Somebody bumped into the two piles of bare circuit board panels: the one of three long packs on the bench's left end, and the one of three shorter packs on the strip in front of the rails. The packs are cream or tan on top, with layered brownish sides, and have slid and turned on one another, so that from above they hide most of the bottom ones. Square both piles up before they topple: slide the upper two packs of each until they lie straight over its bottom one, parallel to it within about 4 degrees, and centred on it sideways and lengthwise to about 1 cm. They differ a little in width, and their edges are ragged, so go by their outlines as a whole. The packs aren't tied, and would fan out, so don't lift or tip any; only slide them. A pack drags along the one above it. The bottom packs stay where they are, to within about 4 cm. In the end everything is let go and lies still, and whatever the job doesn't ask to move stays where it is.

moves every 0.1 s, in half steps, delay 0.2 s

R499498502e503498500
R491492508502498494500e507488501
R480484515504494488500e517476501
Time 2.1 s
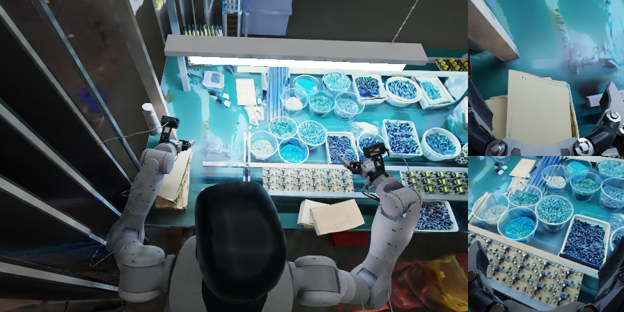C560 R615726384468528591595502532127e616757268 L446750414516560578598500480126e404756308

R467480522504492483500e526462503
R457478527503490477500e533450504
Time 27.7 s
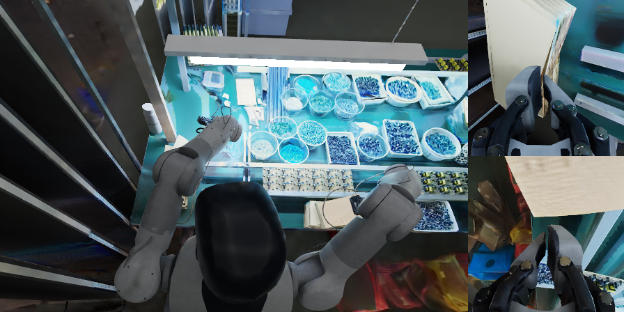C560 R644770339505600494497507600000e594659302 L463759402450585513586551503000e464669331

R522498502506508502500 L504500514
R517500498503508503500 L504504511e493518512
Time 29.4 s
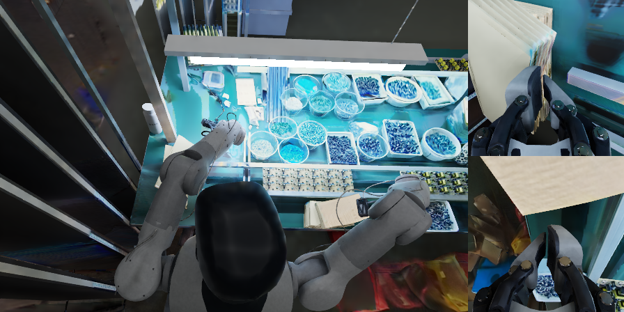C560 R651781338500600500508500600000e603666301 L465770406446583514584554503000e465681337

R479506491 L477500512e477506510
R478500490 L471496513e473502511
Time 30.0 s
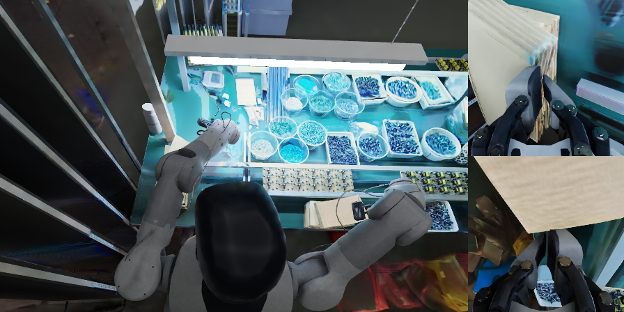C560 R648783336501600500508500600000e602665300 L460772409446583514584554503000e461683339

R473498489 L470494514
R472498487 L470494514
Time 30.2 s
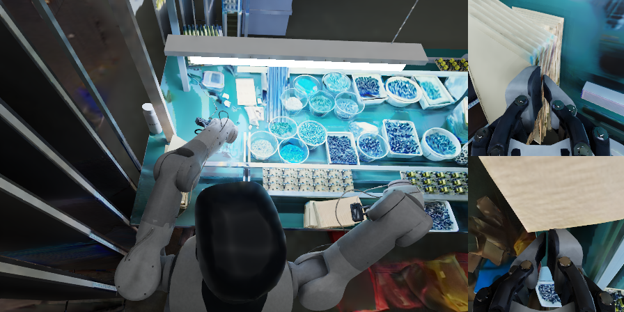C560 R646783334501600500508500600000e601663300 L457771410446583513584554503000e460682339

R474498487 L470494514
R473500486 L477496510
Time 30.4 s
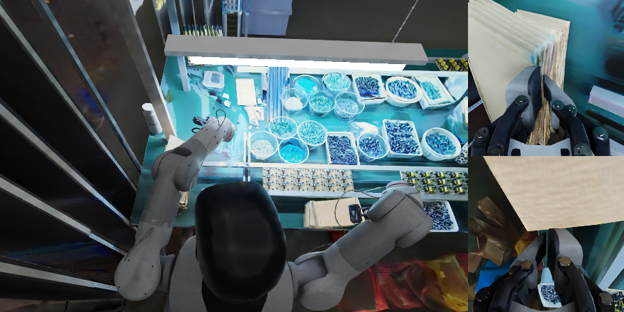C560 R644782333501600500508500600000e600662299 L455771411446583513584554503000e459682339

R472500487 L487498507
R470500486 L502496501
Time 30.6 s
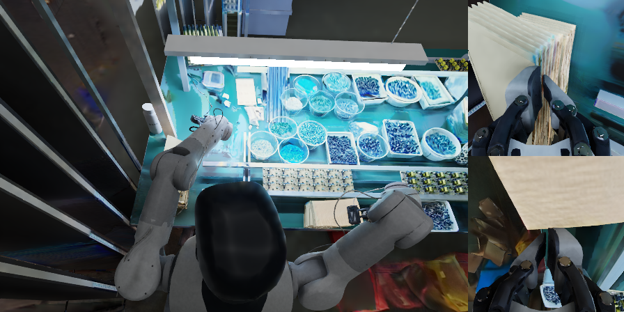C560 R642782332501600500507500600000e599661298 L452770412446583513584554503000e458682340

R470500486 L509494495
R479500491 L512464494
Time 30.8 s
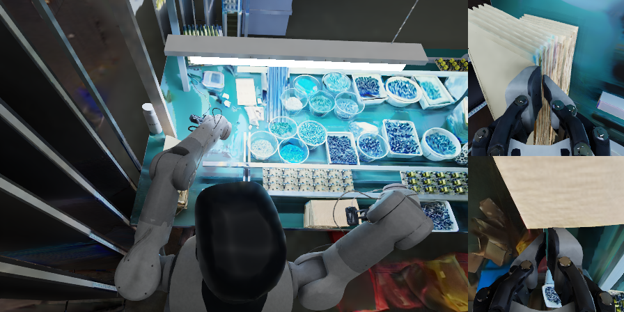C560 R640782330501600500507500600000e598660297 L452770413446583513584554503000e457682340

R485500496 L512438494
R488500498 L509436502
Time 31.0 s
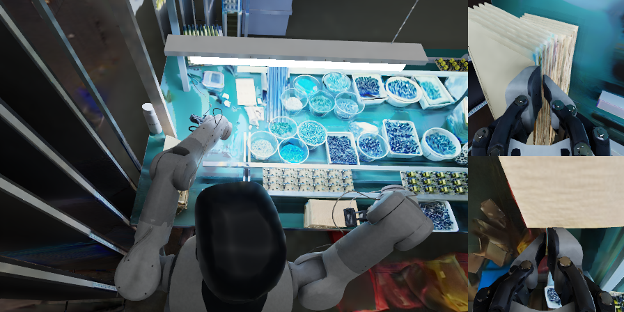C560 R638782329501600500507500600000e597659296 L452769412446583513584554503000e458681339

R502496504 L502466507502510494500
R514494511 L498490512502520488500
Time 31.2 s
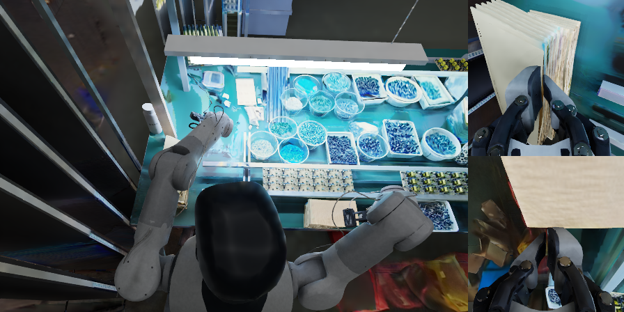C560 R638782329501600500508500600000e597658296 L453763412446583513584554503000e458678338

R518466512 L490496515500520487500e453476501
R512440507 L489496520499518489500e456486503
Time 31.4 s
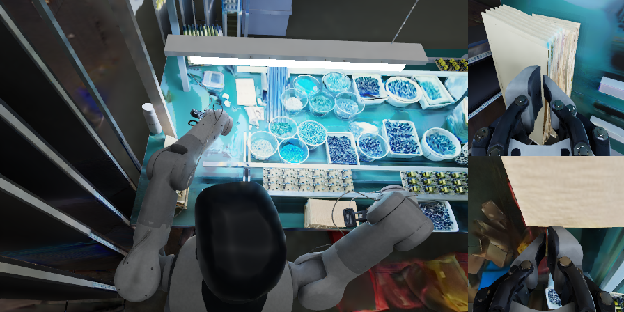C560 R638782329500600500508500600000e597658296 L453760413449584517585552499000e456675337

R511432506 L493500518499514489500
R490456502501500498540 L490498522500516487500
